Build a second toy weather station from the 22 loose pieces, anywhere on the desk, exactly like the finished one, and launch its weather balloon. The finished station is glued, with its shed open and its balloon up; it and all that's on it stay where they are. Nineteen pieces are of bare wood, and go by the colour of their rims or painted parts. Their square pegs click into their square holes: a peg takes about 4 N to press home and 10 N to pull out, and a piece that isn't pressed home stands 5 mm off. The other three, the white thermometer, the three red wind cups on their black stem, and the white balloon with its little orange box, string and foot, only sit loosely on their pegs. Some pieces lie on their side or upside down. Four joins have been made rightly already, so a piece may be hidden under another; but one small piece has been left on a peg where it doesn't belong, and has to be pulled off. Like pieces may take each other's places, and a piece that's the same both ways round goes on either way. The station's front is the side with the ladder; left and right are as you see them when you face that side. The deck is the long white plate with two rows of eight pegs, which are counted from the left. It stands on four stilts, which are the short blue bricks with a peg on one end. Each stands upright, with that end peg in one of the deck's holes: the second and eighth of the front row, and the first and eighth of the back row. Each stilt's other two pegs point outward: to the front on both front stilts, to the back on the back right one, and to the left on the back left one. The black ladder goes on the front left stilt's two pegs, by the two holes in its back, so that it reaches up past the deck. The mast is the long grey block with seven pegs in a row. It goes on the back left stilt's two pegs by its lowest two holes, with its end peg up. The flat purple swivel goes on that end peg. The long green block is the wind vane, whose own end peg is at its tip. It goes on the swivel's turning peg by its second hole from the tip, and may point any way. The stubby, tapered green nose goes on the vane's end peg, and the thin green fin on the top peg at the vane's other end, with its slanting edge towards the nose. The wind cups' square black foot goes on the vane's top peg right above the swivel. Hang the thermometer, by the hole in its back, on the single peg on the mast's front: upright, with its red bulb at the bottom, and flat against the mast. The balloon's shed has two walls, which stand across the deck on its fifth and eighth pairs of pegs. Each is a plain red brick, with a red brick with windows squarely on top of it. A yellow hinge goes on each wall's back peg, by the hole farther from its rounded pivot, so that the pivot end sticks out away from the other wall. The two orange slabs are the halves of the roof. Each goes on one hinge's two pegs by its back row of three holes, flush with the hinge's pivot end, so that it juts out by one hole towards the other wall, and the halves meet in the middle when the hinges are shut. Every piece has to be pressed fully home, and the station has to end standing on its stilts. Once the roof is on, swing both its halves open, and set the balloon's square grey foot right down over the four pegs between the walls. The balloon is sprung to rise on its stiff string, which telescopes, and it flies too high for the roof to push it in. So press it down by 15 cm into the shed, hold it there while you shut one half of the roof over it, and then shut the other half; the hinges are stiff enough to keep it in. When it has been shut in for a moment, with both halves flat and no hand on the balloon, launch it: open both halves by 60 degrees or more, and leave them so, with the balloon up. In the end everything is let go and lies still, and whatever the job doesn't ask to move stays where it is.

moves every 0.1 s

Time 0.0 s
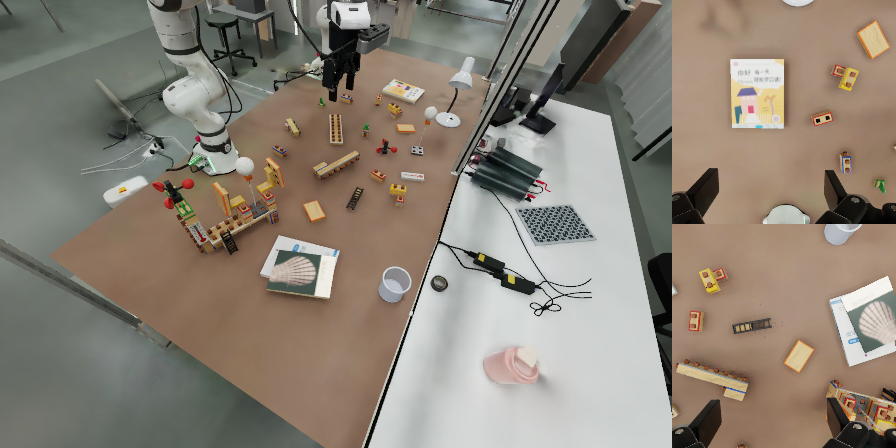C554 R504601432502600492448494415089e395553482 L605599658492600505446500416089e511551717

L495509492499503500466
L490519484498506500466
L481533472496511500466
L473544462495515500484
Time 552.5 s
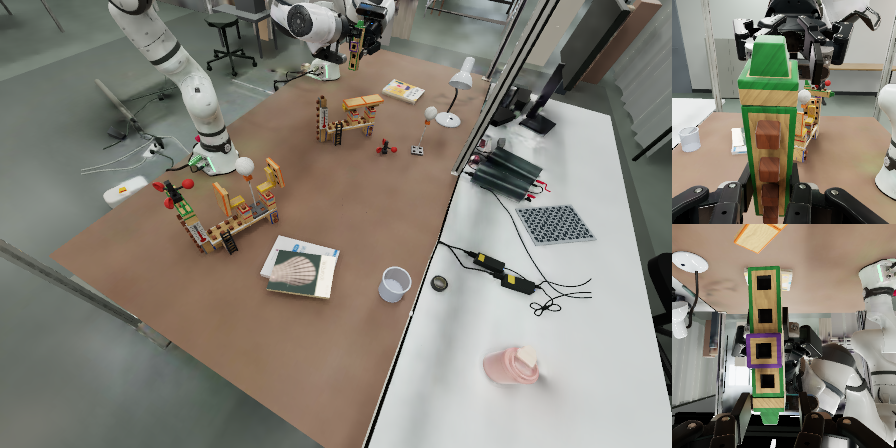C554 R515589534545532583411504546045e367552478 L521612537458525413410499543032e502555696

R471470533485498495483 L529485578502502499490
R473468555480498494484 L529488583502502500490
R475468566477498493500 L528491585502503500490
R478468568476498493500 L526497585502503501490
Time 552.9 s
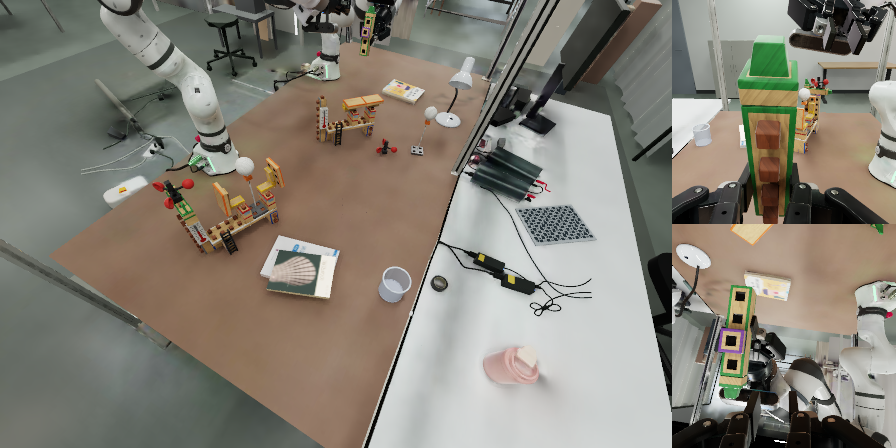C554 R505579550545544577411519541028e358553479 L533606558458525413410501543032e507551715

R482466567475497493500 L525501584503502501490
R485474567473496493500 L524506583503502502490
R488482568472496493500 L523509583503502502490
R493508565470495494500 L523512580502502502490
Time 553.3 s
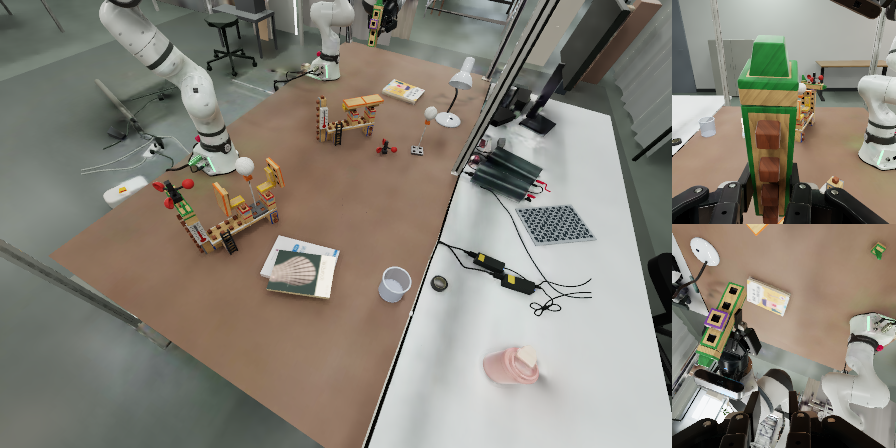C554 R495570572547559565412538528028e355553485 L542607581458525413410501544032e509551734

R497532563468493494500 L522513578502502502490
R504557553469493496500 L519513570502501502490
R508571545471493497500 L516513562503501502490
R510578536473493498500 L512511551503501502490
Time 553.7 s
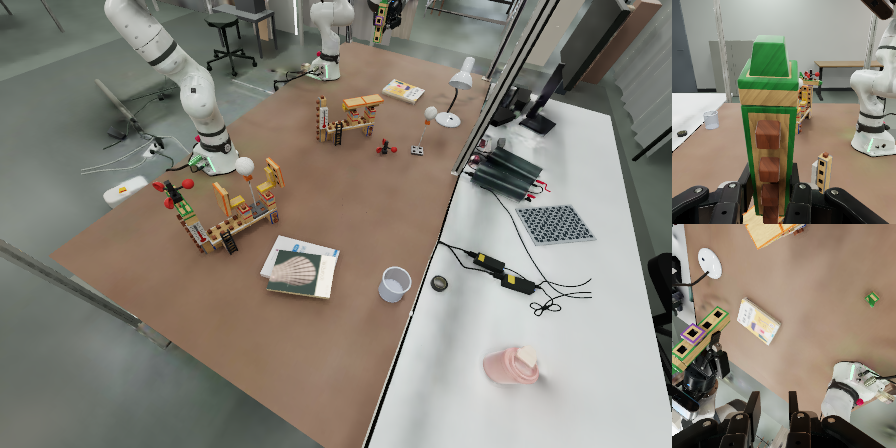C554 R489584589547574548414551506028e358552493 L550609601458524413410501544032e507554748

R509581532475493499500 L509510542503501502490
R507583529475493499500 L504508527503501501490
R506583528476493499500e538498529 L500507516503501501490
R504583528476492500500 L498506509504501501490
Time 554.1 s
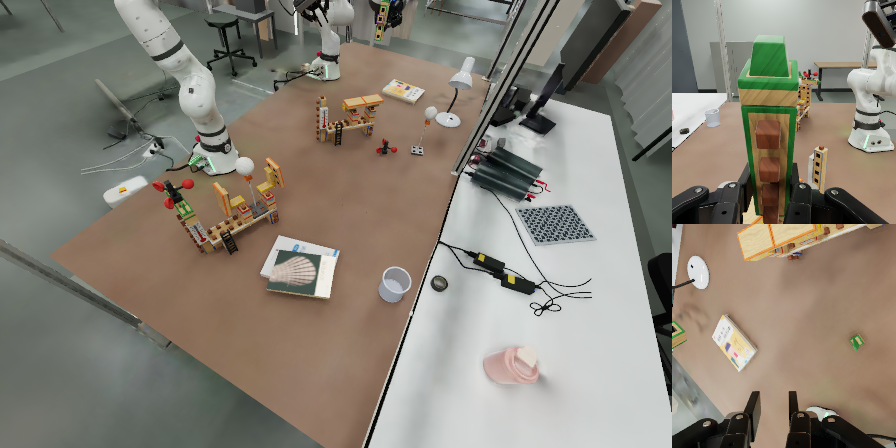C554 R487608599546583530416553484028e367551499 L552610608458524413410501544032e506556753

R504583528477492501500 L498506506504501501490
R504582529478492502500 L498506506504501501490
R505581531478492503500 L498505506504501501490
R505579533479492504500 L498505506504501501490
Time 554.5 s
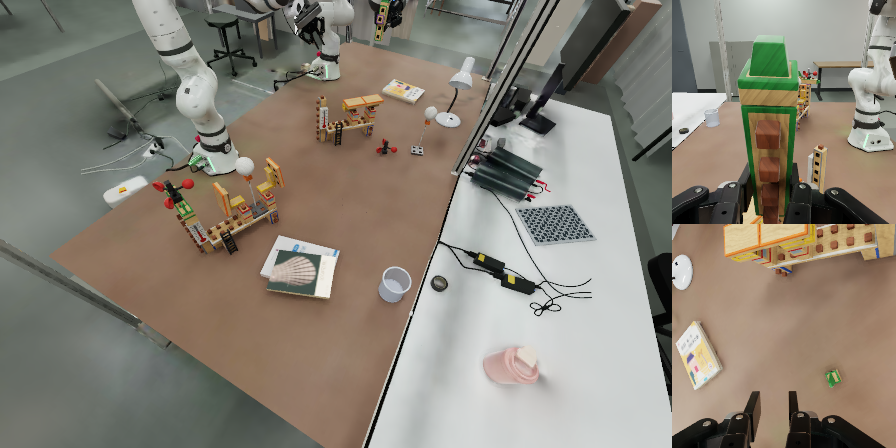C554 R483633606547587511421548462028e380552506 L552610608457524413410501544032e506556754

R507578535479492506500 L499505506504501501490
R508578537480492507500 L499505505504501501490
R507580539480492508500 L499505505504501502490
R506583539479493509500 L499505505504501502490
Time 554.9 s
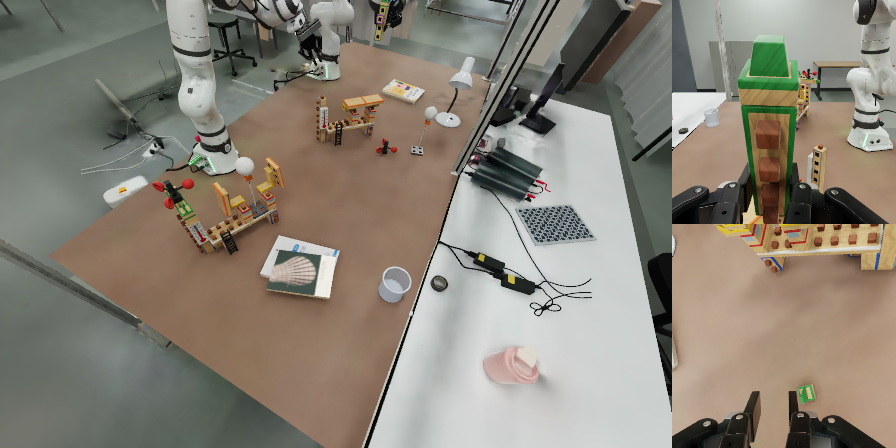C554 R481656615545589495426535443028e404559513 L552610608457524413410501544032e506556754

R506584538478494508500 L499505505504501501490
R506584536478494508500 L499505505503501501490
R507583535478494508500 L500505505503501501490
R508576530480494507500 L500505505503501501490
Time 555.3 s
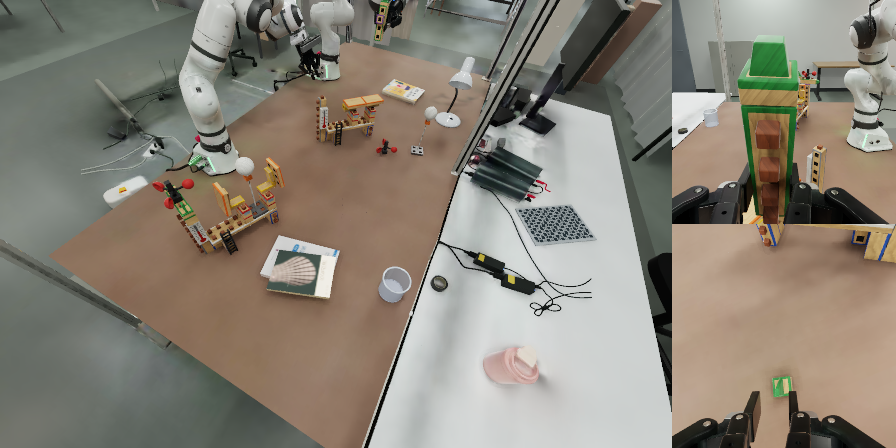C554 R477679626541589480430516430028e420575529 L551610608457524413410501544032e506556754

R510570526481495507500 L500505505503501501490
R514558515485497506500 L500505505504501501490
R517549507489499505500 L500505505504501501490
R518533500493500503500 L500504505503500501490
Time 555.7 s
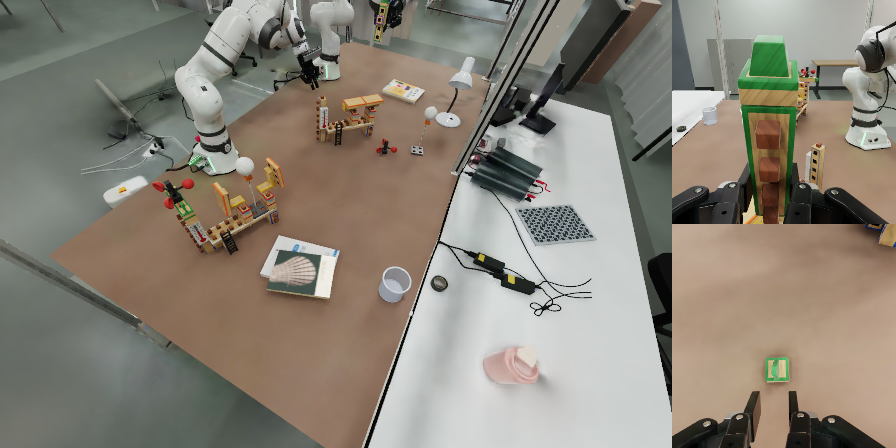C554 R477695632539587470434504425028e424590542 L551611609457525413411501545032e506556754

R517519495495501502500 L500503504
R515510493496502501500 L500503504
R512505492497502501500 L500503504
R511506492497502501500 L500503504
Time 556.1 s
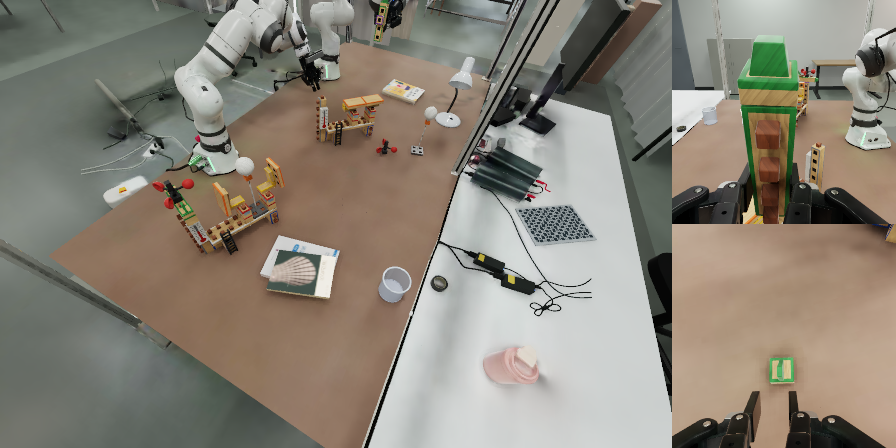C554 R478697633538587470434503425028e425593544 L551611609457525413411501545032e506556754

R509507491497502501500 L500503504
R509508491496502501500 L500502503
R509508491496502501500 L500501503
R509508491497502501500
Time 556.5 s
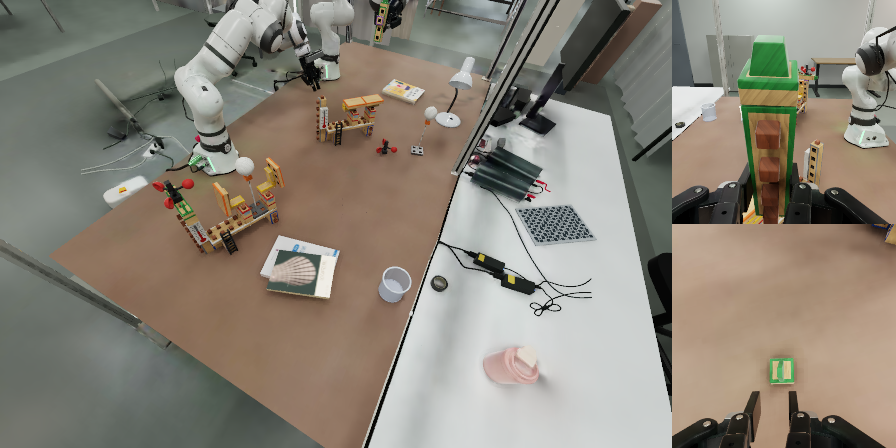C554 R478697633538587470434503425028e425593544 L552612610457526414411499545032e506556754

R509508491497502501500
R509509491497502501500
R509509491497502501500
R509509491497502501500
R509509491497502501500
R509509491497502501500
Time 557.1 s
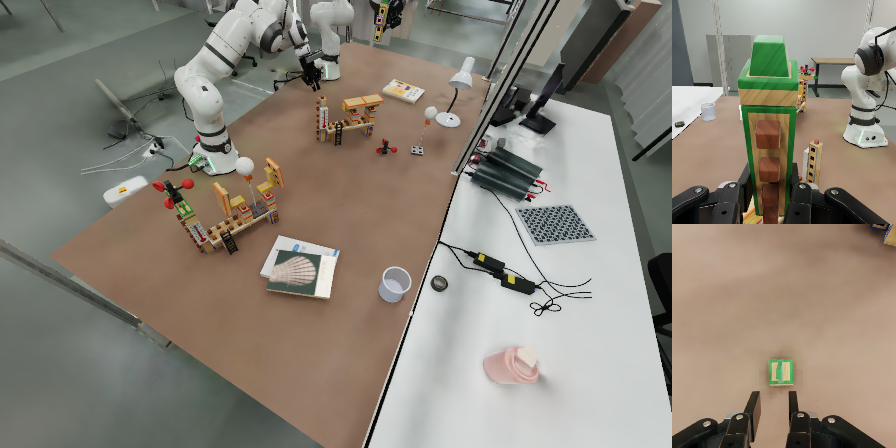C554 R479697632538587468434502425028e425594544 L551612610456526414411499545032e506556755

R509509493498502501500
R507507496
R504505498
R502502499
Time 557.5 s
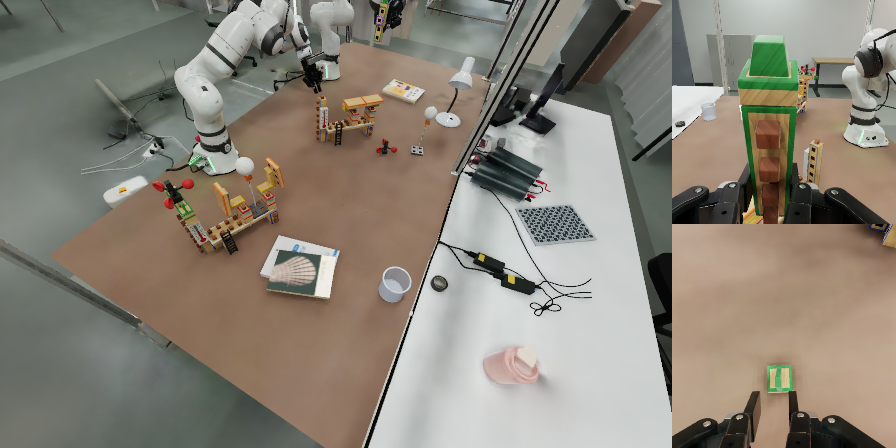C554 R480699631537587467433501426028e426595544 L551612610457526414411499545032e506556755

hold
hold
hold
hold
R504507496
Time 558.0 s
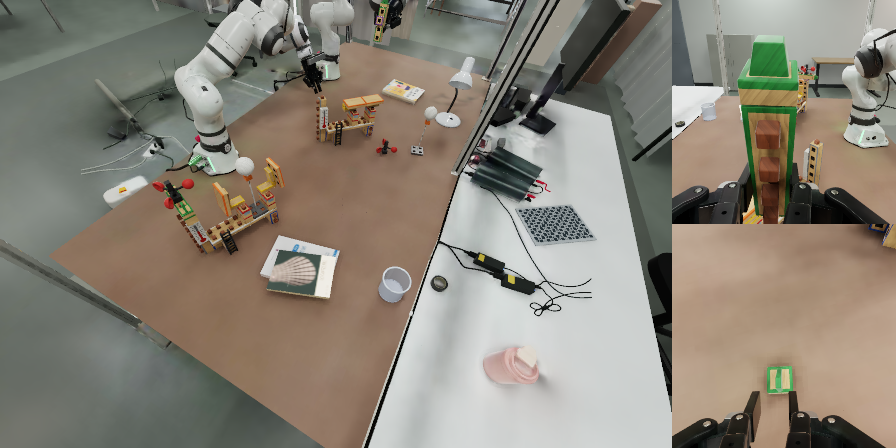C554 R481699631538586467433501426028e426596544 L551612610457526414411499545032e506556755

R507515494
R509522492
R510526491
R509525493
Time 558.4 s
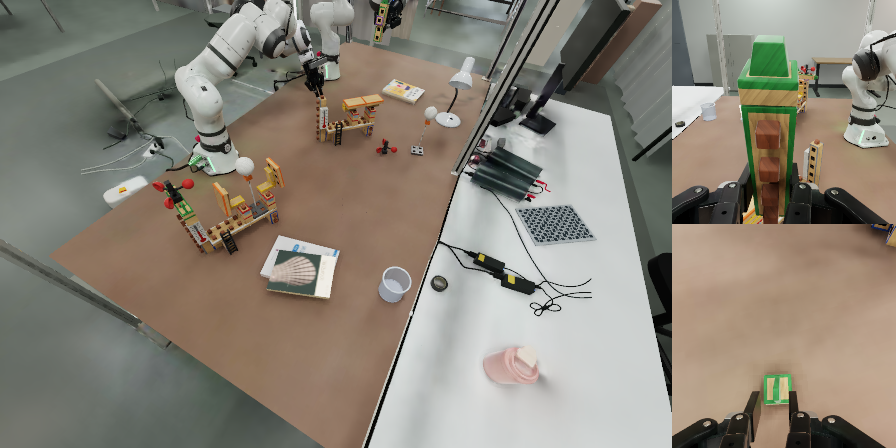C554 R483704628537586465432499426028e427598544 L551612610457526414411499545032e506556755

R508522494
R505516496
R504511497
R502507498
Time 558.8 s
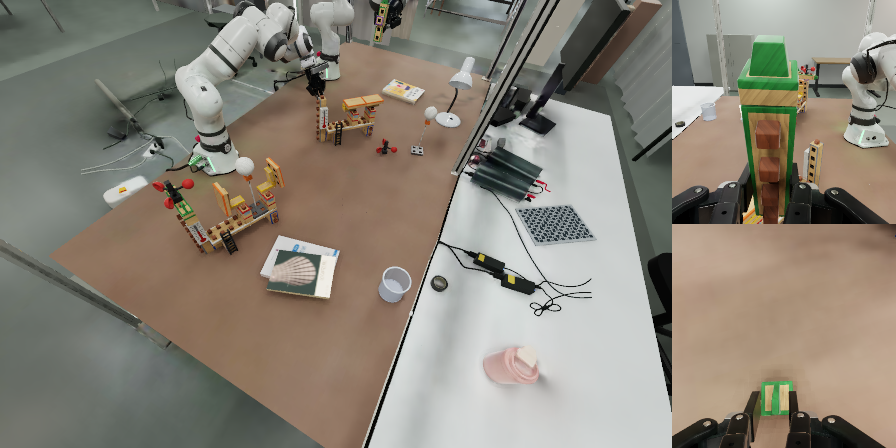C554 R485709627537586465432499426028e429600544 L551612610457526414411499545032e506556755

R501505499
R501503500
R500503500
R500503500501499499472
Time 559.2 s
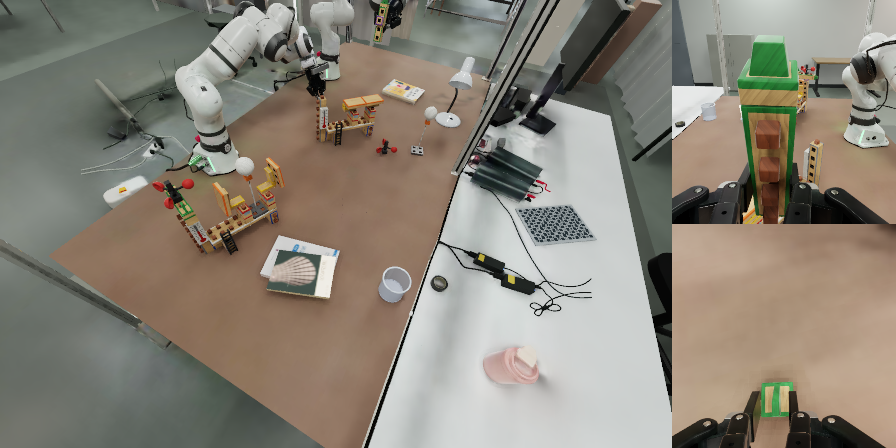C554 R485709626537586465433499426027e429600544 L551612610457526414411499545032e506556755

R500503500501499499472
R500503500501499500474
R499503500501499500489
R499503500501499500495
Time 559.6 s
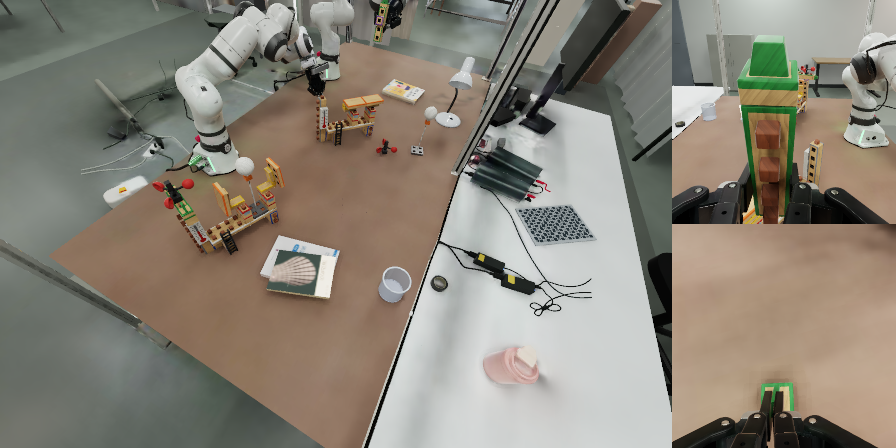C554 R486709626537586465433499426006e429600544 L551612610457526414411499545032e506556755

R499503500501500500494
R499503500501500500494
R499503500
R499503500
R499503500
R499503500
R499498500
R499493500
R499487500
R499480500
R499473498
R498469497
